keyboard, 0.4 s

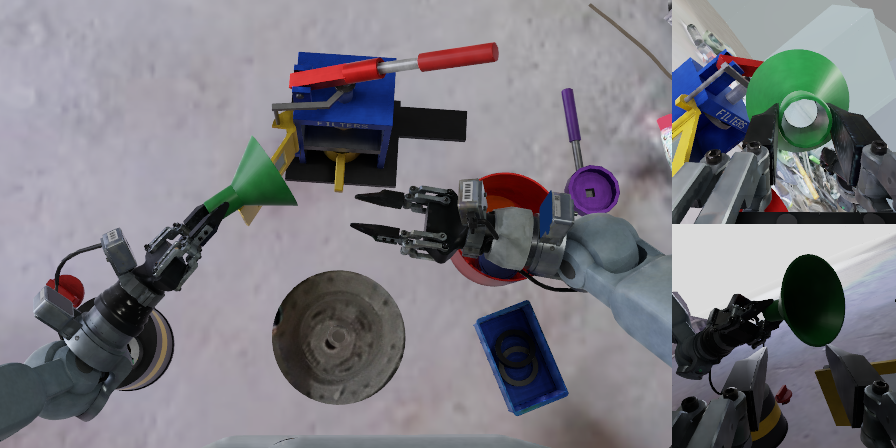R 32 1005 213, -99 -3 17, 15 33 93, 40. L -143 1000 220, 68 -18 71, 33 -79 -51, 30. Camera 1329, 0 98 19, 100 0 0

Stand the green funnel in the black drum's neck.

R> a23 r19 s2 i5 q6 j6 x1 L> d12 r2 s4 i1 q1 l3 x30
